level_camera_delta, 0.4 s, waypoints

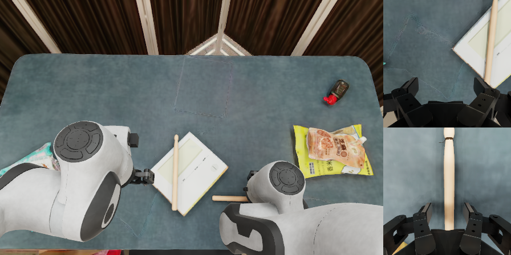R 190 835 98, 0 100 0, -3 0 -100, 50. L -161 687 122, 0 100 0, 100 0 -1, 85. Camera 858, 1 93 37, 100 -1 0

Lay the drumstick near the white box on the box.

R500500497500500500501 L500500500500500500501
